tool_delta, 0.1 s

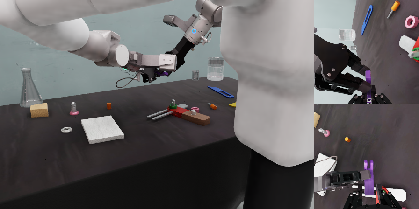R 28 218 959, -58 81 9, 65 39 66, 30. L 3 230 973, 50 42 76, -12 90 -42, 9. Camera 366, 0 34 94, 100 0 0

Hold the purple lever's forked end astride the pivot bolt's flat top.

R504496482500500500501 L500500500500500500491
